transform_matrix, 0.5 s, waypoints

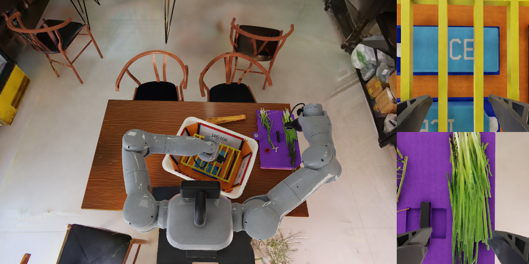R 510 -494 139, 26 -1 -97, -2 -100 1, 60. L 349 -56 86, 20 -11 -97, -37 -93 3, 55. Camera -129 -13 1305, 46 3 -89, 4 -100 -2
right matrix: 0.965 -0.018 0.260 0.510 -0.016 -1.000 -0.010 -0.494 0.260 0.006 -0.966 0.139; gripper: 0.060
left matrix: 0.910 -0.365 0.197 0.349 -0.349 -0.930 -0.112 -0.056 0.224 0.033 -0.974 0.086; gripper: 0.055

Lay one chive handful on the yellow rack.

right matrix: 0.964 -0.060 0.258 0.524 -0.059 -0.998 -0.011 -0.493 0.258 -0.004 -0.966 0.066
left matrix: 0.817 -0.524 0.241 0.348 -0.494 -0.852 -0.174 0.009 0.296 0.023 -0.955 0.175; gripper: 0.056
